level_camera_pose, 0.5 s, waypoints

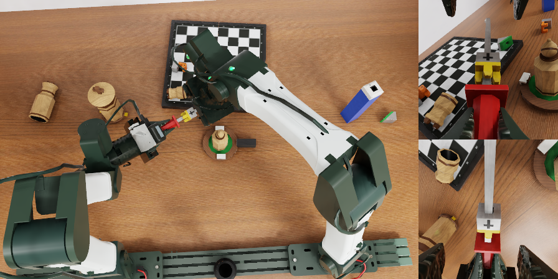R -37 733 335, -36 92 16, 49 33 -81, 55. L -112 789 308, 79 24 57, 49 31 -81, 20. Camera 895, -1 94 33, 100 1 0
R491683334464592516549533419055 L472697327579524557549531419020

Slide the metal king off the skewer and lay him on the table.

R491686333464592514548531418056 L472697327579524557549531419000
